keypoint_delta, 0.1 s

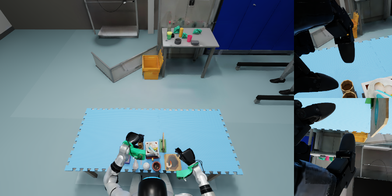R 186 1004 331, -29 83 48, -55 -55 62, 38, tips -3 59 135, -5 105 133, -43 38 56. L -78 930 377, 15 98 13, -61 19 -77, 30, tips 10 -68 133, 8 -102 134, -38 -38 67. Camera 1182, -2 77 64, 100 3 0

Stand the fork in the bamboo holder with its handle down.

R525488496503507483510504505t500501500i500500500 L576512506438495498456509505t500499500i500500500
